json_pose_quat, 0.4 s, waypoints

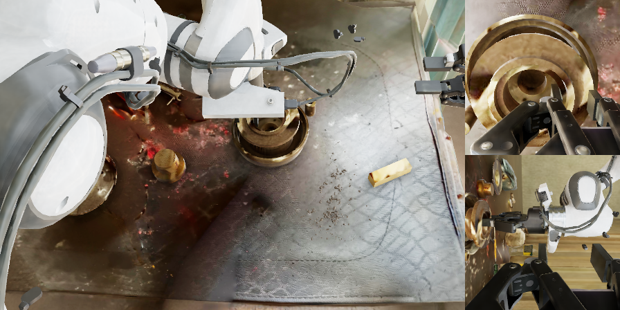R 489 -214 255, 1 100 -1, 0 1 100, 52. L 536 78 74, 1 0 -100, -1 100 0, 32. Camera 2 -1 852, 50 11 -86, 6 -99 -10
{"right": {"position": [0.489, -0.214, 0.255], "rotation": [0.004, 0.001, 0.709, 0.705], "gripper": 0.052}, "left": {"position": [0.536, 0.078, 0.074], "rotation": [0.003, -0.004, 1.000, 0.000], "gripper": 0.032}}

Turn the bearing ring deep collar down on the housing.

{"right": {"rotation": [0.003, 0.001, 0.709, 0.706]}, "left": {"position": [0.535, 0.073, 0.067], "rotation": [0.000, -0.004, 1.000, 0.000], "gripper": 0.000}}
